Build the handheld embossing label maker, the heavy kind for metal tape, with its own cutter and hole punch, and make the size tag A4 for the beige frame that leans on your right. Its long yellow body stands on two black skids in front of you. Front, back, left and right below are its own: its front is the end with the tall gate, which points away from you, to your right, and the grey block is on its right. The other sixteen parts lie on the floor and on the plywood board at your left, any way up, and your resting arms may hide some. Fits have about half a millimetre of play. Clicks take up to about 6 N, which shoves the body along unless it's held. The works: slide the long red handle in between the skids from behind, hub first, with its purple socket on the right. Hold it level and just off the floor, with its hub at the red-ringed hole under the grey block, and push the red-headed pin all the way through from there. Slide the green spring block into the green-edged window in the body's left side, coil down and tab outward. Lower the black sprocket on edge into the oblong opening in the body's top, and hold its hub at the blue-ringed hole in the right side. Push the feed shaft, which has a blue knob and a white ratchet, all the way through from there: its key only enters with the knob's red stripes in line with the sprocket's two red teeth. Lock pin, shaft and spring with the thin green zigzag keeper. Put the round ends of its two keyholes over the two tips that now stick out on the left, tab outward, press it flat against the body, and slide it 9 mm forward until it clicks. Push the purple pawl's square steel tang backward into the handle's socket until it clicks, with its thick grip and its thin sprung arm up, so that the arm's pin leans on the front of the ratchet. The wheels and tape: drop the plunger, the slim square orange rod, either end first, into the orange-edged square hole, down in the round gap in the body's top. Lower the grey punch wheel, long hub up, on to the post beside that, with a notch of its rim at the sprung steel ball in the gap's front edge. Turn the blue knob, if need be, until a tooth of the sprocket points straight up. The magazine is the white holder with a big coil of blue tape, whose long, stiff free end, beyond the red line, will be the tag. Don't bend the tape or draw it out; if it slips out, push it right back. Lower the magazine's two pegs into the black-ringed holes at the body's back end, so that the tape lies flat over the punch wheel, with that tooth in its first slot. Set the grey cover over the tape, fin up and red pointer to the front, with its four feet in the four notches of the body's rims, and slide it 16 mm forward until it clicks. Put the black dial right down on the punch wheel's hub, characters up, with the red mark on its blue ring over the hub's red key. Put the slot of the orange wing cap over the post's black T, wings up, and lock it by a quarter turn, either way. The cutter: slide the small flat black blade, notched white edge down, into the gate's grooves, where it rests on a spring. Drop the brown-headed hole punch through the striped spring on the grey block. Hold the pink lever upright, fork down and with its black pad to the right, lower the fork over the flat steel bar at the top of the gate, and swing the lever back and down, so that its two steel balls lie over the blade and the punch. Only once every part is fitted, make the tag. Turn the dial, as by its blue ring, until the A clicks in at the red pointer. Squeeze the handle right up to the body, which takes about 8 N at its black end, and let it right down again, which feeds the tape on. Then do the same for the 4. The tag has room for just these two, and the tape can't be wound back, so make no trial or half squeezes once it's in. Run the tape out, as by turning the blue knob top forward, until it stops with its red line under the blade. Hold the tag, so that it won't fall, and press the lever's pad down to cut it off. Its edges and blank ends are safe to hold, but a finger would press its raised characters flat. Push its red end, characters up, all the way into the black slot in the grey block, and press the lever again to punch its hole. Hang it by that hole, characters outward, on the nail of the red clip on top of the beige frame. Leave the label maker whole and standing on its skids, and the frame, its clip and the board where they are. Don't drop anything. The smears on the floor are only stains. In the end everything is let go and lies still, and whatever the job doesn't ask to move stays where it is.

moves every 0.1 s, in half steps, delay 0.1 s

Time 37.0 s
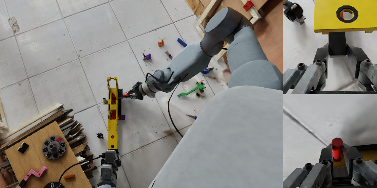C571 R479792349437577496502496400017e572656359 L468792282499571570600501501026e496691159

R493494504500496503490
R485494505
R479494505 L496500499
R476494502 L494500500
